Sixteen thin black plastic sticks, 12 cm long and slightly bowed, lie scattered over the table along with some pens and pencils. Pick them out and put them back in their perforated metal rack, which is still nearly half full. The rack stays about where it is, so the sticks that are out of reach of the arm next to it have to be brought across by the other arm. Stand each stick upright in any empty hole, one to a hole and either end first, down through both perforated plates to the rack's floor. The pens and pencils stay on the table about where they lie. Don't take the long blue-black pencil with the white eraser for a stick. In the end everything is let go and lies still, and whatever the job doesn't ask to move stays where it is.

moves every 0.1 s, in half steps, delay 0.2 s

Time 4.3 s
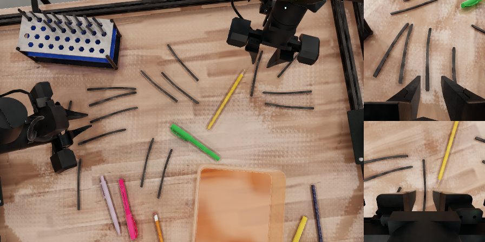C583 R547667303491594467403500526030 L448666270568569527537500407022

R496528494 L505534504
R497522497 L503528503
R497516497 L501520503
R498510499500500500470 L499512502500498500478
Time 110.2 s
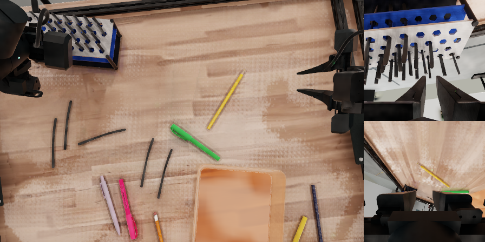C583 R559646289423561515509534406030 L430637310502576565401495509011

L521534440481450433507
L521538441478450434500
L519542441473450436500
L519542441472452438500
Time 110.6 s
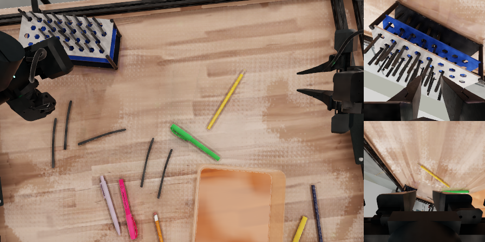C583 R559646289423561515509534406030 L434641298516579560411537475021

L518542438467452440500
L516544437464450441500
L516542437461450444500
L515542435458452445500
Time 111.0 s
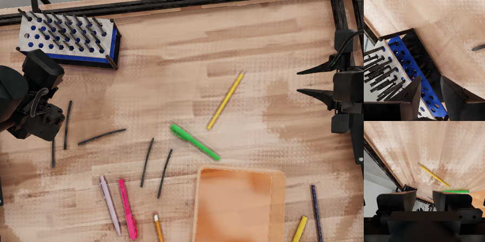C583 R559646289423561515509534406030 L438649286530580552447559439021

L512540436453452447500
L513542434450454450500
L511538433448456454500
L509536434446456458500
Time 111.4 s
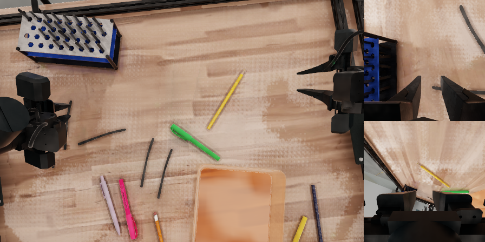C583 R559646289423561515509534406030 L440657273544580540495547412021

L506528446451462466500
L504524454459470474500
L503516468472482484500
L500510478482490490500
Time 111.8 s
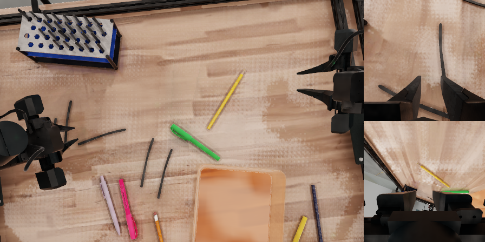C583 R559646289423561515509534406030 L442664261555579527530512405021

L499504491493496497500
hold
hold
hold
